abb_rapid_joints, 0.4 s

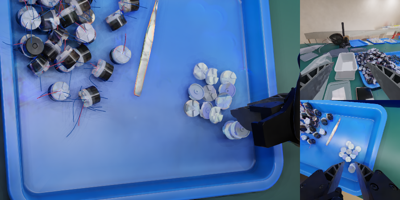R joints 35 -34 -97 -132 114 1 -19, 206 -235 56, 15 20 -97, 28 -95 -15, 26. L joints 137 -66 -92 -135 -19 11 9, 360 208 197, 96 -10 -26, -11 -99 -2, 83. Camera 157 207 726, 8 -43 -90, -3 -90 43
T_ROB_R: MoveAbsJ [34.9,-33.7,-96.9,-131.9,113.6,0.8,-19.4], vmax, fine, tool0;
T_ROB_R: g_MoveTo 25.6;
T_ROB_L: MoveAbsJ [136.9,-65.5,-91.9,-134.7,-19.1,11.0,9.3], vmax, fine, tool0;
T_ROB_L: g_MoveTo 82.6;

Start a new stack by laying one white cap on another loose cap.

T_ROB_R: MoveAbsJ [31.2,-33.0,-98.0,-120.8,89.5,-5.6,-1.6], vmax, fine, tool0;
T_ROB_R: g_MoveTo 24.9;
